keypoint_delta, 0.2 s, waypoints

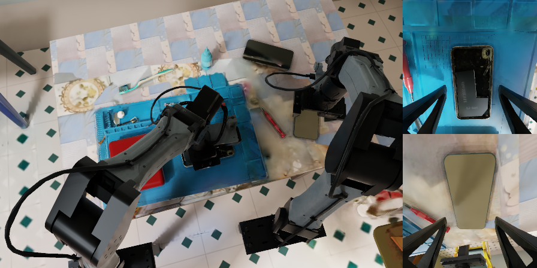R 305 760 299, -2 100 -7, 99 1 -17, 86. L 15 770 211, 24 97 5, 23 0 -97, 91. Camera 798, 0 95 31, 100 0 0

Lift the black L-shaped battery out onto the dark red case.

R501468502500502515508500514 L497510497498501504496502494
